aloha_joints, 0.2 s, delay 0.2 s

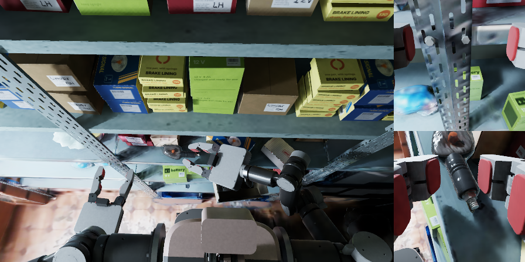R joints 150 -107 -102 -97 38 106 -26, 359 110 397, 37 74 -56, 92 -36 14, 46. L joints 158 23 -33 -127 115 89 -124, 289 408 365, 95 -6 -30, -8 -100 -5, 106. Camera 44 54 1397, 39 3 -92, 3 -100 -1
[2.758, 0.393, -0.581, -2.213, 2.008, 1.545, -2.157, 1.00, 2.615, -1.860, -1.775, -1.686, 0.656, 1.848, -0.447, 0.43]

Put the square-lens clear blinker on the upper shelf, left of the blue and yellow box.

[2.758, 0.393, -0.581, -2.213, 2.008, 1.545, -2.157, 1.00, 2.672, -1.864, -1.708, -1.759, 0.684, 1.963, -0.410, 0.43]
